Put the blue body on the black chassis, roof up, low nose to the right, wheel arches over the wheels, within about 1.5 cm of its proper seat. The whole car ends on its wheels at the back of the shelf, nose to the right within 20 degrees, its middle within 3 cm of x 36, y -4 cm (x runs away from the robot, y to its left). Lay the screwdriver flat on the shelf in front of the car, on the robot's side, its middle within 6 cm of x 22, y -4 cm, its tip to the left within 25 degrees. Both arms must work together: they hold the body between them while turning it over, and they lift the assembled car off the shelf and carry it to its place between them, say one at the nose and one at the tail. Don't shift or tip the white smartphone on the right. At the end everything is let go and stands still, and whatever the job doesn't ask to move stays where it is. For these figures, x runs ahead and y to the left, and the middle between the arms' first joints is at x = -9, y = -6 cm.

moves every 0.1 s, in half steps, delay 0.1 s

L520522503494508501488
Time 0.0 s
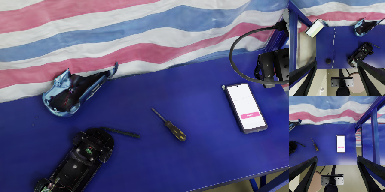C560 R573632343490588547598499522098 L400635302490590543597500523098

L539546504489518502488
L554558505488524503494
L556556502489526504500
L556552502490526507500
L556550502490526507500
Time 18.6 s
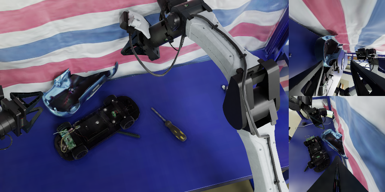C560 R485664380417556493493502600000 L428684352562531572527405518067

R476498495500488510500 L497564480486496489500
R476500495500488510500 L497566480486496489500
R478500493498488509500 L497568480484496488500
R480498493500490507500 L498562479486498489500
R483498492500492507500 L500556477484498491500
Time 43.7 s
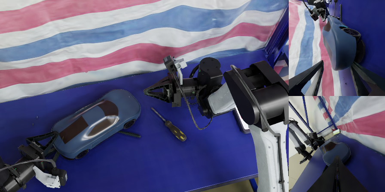C560 R501688362400503492494547588000 L441694326556527578492596472066

hold
hold
hold
L490498493
L482498487
R500498503488498493540 L477496478
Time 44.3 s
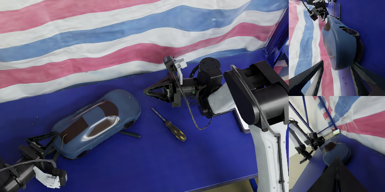C560 R501688362400503492494547588000 L441695326555528578491595472066

R500498507476496485540 L473490472
R498482509480496483539 L469466464
R498448513501494488517 L467448460504506498500
R498442513514494495508 L472438467510506500500
R498448513510492493500 L488454479490496467500
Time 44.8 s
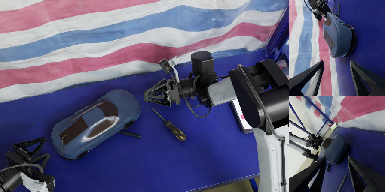C560 R501694363402515487502573569055 L433692321553531579493594468066

R499454514501492488500 L501476488464486435500
R497448518501490488500 L504492491439474404500
R496444522507490490500 L502492494427468390500
R496454522503490490500 L502492494422464381500
R497472518497490488500 L501492496419462379500
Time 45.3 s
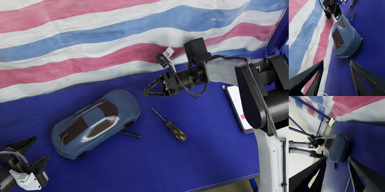C560 R501689364406526478511585552055 L432689319555529579534578448066

R498492516491490486500 L501492496418462376500
R498502513488490483500 L501492496417462375500
R496500512485490484500 L499492494417462375500
R495498514485490484500 L499492494417462375500
R496498512482490484500 L498492496415460376500
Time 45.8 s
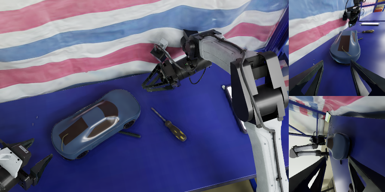C560 R501687366412534467523591534055 L432689319556529578581504441066

R496502509480490483500 L500492497417460377500
R491514506490492490500 L500492497431468398500
R488522503500494497500 L500492497447474420500
R485520496 L500490497462482441500
R485514494499496502500 L500490497472486454500
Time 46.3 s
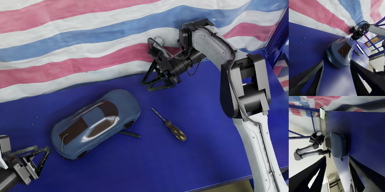C560 R501690368418539458532592523055 L432689319556529578571435473066

R484512495 L498490499477488460500
R484512498499498502500 L498492499481490466500
R485512496 L498492499481490468500
R487510498497500500500 L500492497486494475500
R488504499 L500492497469484449500
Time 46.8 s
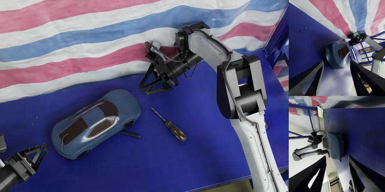C560 R500693367419539457533592522055 L432689319556528578556418489066

R492502497 L500492497449476421500
R492502497 L500492497456480432500
R491500498 L500492497474486455500
R491500498 L500492497488494476500
R492500497 L500494497494498488500
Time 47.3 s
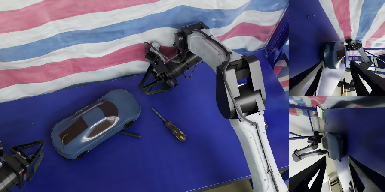C560 R499693367419540457534592521055 L432689319556528578528405513066

R496498499 L500494497498500493500
R497496500 L500494497
L500494497
L500494497
L498496499
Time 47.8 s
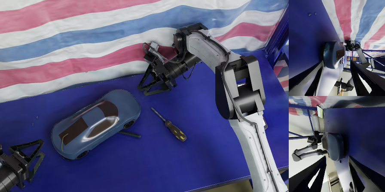C560 R499693366419539456533592521055 L432689319557527578524404516066

hold
hold
hold
hold
R492512494 L506510505494512501500
R486524489 L514520508486524502500
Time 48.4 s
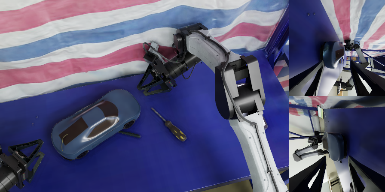C560 R498693367418539457532592521055 L432689318557527577523404517066

R484530481 L516516519488534506500
R485520476494500498500 L516506529498540509500
R486510482 L519508532504538511500
R491504486 L521512528507536510500
R496498489 L519506522510526510500
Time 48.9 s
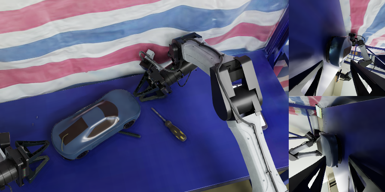C560 R495700365418537457530593521055 L435695320570538560524408530066

R498500489500498493500 L520506520512518507500
R500502487503498492500 L518508519511512506500
R500504487504496491500 L518514519506510502500
R500504487504496491500 L518514516504508501500
R501506488504496491500 L516510515503506502500
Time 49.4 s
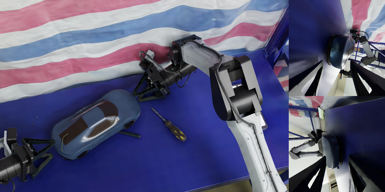C560 R494700365416534457528594519055 L437697322573538556529408524066

R500508487504496491500 L513512512
R501512488504496491500 L513516510
R501514488503496490500 L511520508
R501512488503496490500 L511516506
R501512488503496490500 L509514504
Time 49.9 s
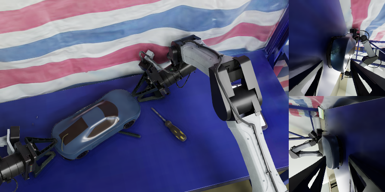C560 R494700365416534457528594519055 L438699323574537556531407521066

R501512488503496490500 L509510504
R501512488503496490500 L509510504
R501512488503496490500 L509510504
R503512490503498490500 L509510504
R503512490503498490500 L506508505
R504510491503498490500 L502508504
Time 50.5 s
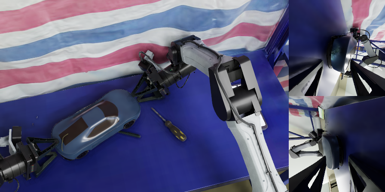C560 R494700365416533457528594519055 L439699323575537555530407521066

R504510491503498490500 L499508504
R504510491503498490500 L498508503
R505510494502498491500 L499508502
R505510496500498493500 L497506500
R506510499502498494500 L497506500
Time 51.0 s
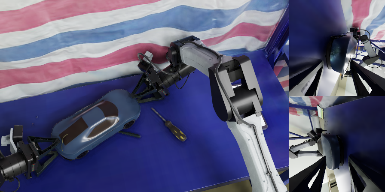C560 R494700364417535457529594520055 L439699324575536555530407521066

R506510499504498495500 L497506500
R504510501504498495500 L500506500
R495506494502498494500 L508500503
R485500486504496495500 L517496508497496500500
R478500479502496494500 L523496512
R474500475 L525498514496496499500
R476500479 L524498508495496496500
